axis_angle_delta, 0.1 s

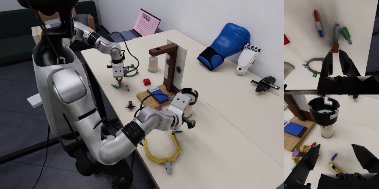R 342 -215 72, 76 30 -58, 39 -92 4, 82. L 253 195 27, 2 3 -100, -94 33 -1, 15. Camera -11 -546 585, 36 67 -65, 88 -48 -1

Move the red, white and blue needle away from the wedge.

left position: 0.3 -0.1 0.3; rotation: -0.63 -0.69 0.35 0.5; gripper: 0.0
